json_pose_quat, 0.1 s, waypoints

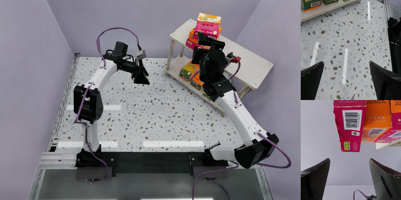R 426 -187 454, 99 -17 -2, -2 0 -100, 71. L 394 35 226, -6 -94 -34, -92 -8 38, 86. Camera -139 44 962, 47 -3 -88, -1 -100 3
{"right": {"position": [0.426, -0.187, 0.454], "rotation": [0.451, -0.462, 0.543, -0.537], "gripper": 0.071}, "left": {"position": [0.394, 0.035, 0.226], "rotation": [0.491, 0.670, -0.471, 0.299], "gripper": 0.086}}

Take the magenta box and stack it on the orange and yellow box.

{"right": {"position": [0.429, -0.186, 0.452], "rotation": [0.449, -0.465, 0.543, -0.537], "gripper": 0.072}, "left": {"position": [0.393, 0.035, 0.226], "rotation": [0.490, 0.671, -0.472, 0.295], "gripper": 0.087}}
